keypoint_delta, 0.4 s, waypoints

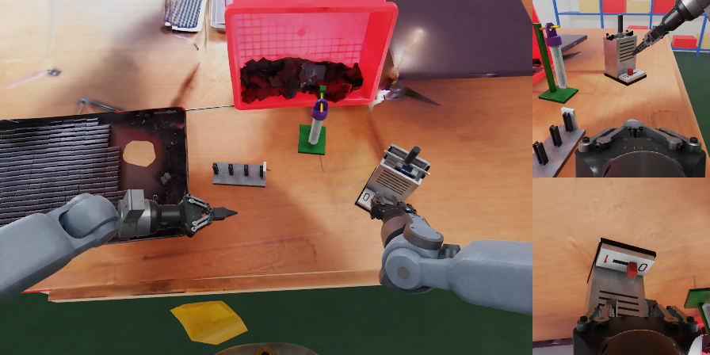R 291 791 329, 16 70 69, -97 -1 23, 35. L -66 786 283, 89 41 20, 22 0 -98, 0. Camera 901, 1 90 43, 100 -1 0

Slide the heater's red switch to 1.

R503526491496500502486501497 L500500500
